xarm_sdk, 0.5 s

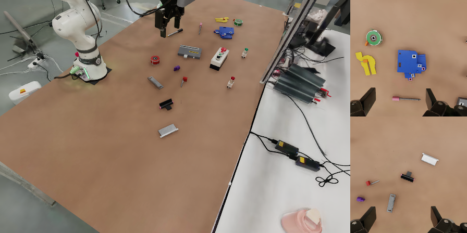R 527 -528 453, 4 -2 -100, -11 -99 1, 88. L 584 460 372, -5 -2 -100, 40 -92 0, 79. Camera 859 -1163 863, -24 55 -80, 88 47 6
right.set_servo_cartesian([527.2, -527.9, 453.5, 179.2, -2.5, -6.4])
right.set_gripper_position(850)
left.set_servo_cartesian([584.5, 460.0, 371.7, -179.8, 3.0, 23.6])
left.set_gripper_position(767)

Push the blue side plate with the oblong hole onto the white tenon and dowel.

left.set_servo_cartesian([571.2, 434.1, 295.0, -175.9, -2.2, 48.8])
left.set_gripper_position(766)
